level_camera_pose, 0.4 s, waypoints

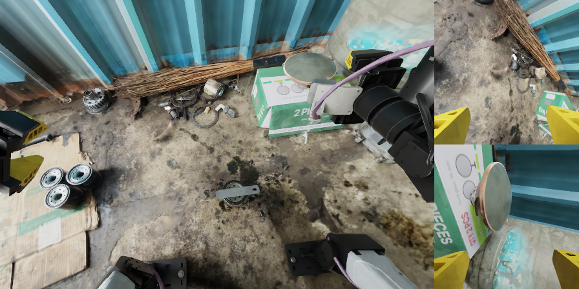R 267 276 290, 2 37 93, -7 -92 38, 76. L -324 258 137, 8 65 75, 51 -68 53, 68. Camera 549, -3 89 45, 100 3 0
R567569323502537593493408538076 L419565284508565575551432553068

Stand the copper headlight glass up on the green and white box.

R567571322502539592493408539076 L419565284508565575551432553069
